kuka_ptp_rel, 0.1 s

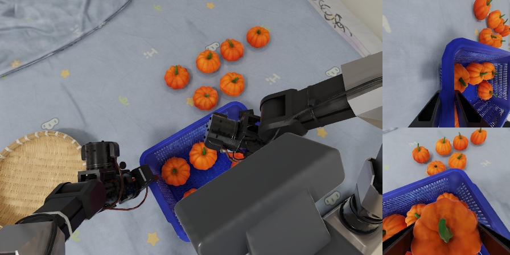R joints 46 99 -65 34 -31 67, 281 -164 140, 29 -12 -95, -42 -91 -1, 75. L joints -29 112 -73 20 -20 -26, 324 72 90, -3 -54 -84, -3 -84 54, 17. Camera 176 46 747, 31 -20 -93, -54 -84 0

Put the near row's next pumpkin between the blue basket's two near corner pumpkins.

R: PTP_REL {A1 2.57, A2 1.39, A3 -0.20, A4 0.36, A5 -0.78, A6 2.86}
R: GRIP(34.0)
L: GRIP(0.0)
